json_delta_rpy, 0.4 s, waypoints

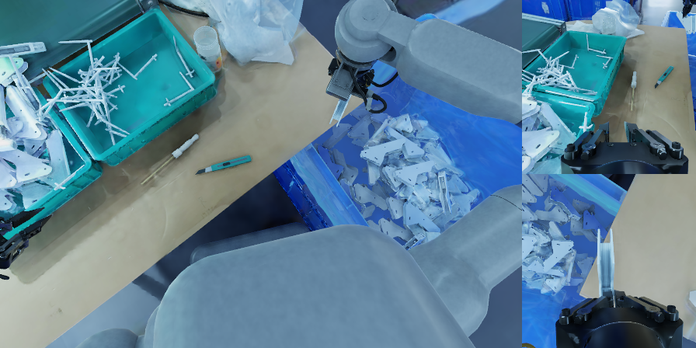R 446 -312 98, 14 -18 -97, 63 78 -5, 2. L 290 361 181, 51 -57 -64, -75 -67 0, 22. Camera 109 -25 857, 23 -6 -97, -23 -97 0

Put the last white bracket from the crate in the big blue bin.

{"right": {"position": {"x": -84.5, "y": -96.9, "z": -83.5}, "rotation": {"roll": -5.1, "pitch": 8.8, "yaw": -16.8}, "grip": 0.00}, "left": {"position": {"x": 0.1, "y": 0.0, "z": -0.2}, "rotation": {"roll": 0.1, "pitch": 0.0, "yaw": 0.0}}}
